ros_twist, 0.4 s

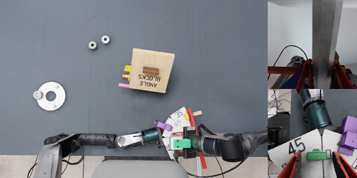R 172 -148 186, 1 56 -83, 100 -4 -2, 39. L 208 -166 103, 24 -97 0, 97 24 0, 24. Camera 279 0 995, 11 1 -99, -2 -100 -1

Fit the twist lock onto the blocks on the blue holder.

right_twist: {linear: {x: 0.000, y: -0.031, z: 0.045}, angular: {x: 0.00, y: 0.00, z: 0.00}}
right_gripper: {position: 0.040}
left_twist: {linear: {x: 0.000, y: 0.000, z: 0.000}, angular: {x: 0.00, y: 0.00, z: 0.00}}
left_gripper: {position: 0.000}
